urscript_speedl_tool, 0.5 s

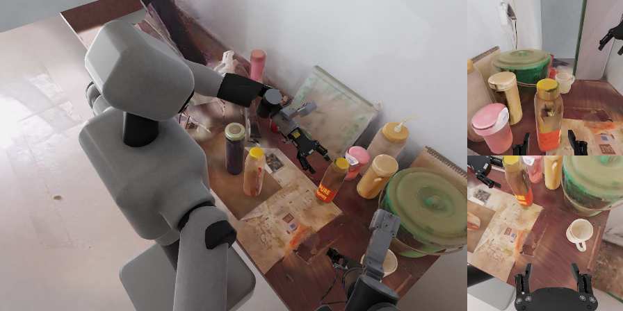R 276 715 211, 25 83 50, 86 4 -51, 70. L 282 809 552, 62 37 -69, -75 0 -66, 70. Camera 937, 0 81 59, 100 0 0

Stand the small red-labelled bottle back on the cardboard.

speedl(in_tool([0.000, 0.000, 0.000, 0.00, 0.00, 0.00]), a=5) # right
rq_move(0) # right
speedl(in_tool([0.042, 0.001, 0.105, 0.00, 0.00, 0.00]), a=5) # left
rq_move(103) # left
